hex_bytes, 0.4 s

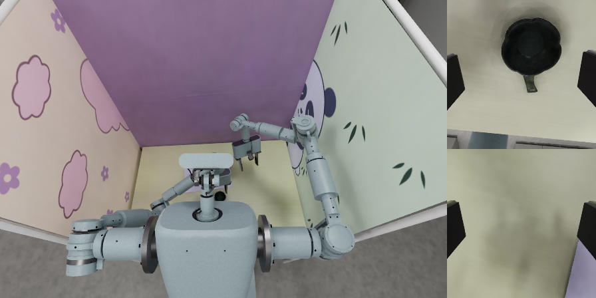R 151 1206 579, 15 90 -40, -93 -1 -37, 88. L -26 1249 431, 6 98 -21, 96 0 27, 88. Camera 1332, 0 87 49, 100 0 0

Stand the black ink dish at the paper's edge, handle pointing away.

80280480B7F780280B0007F785587C7FE7FF802000
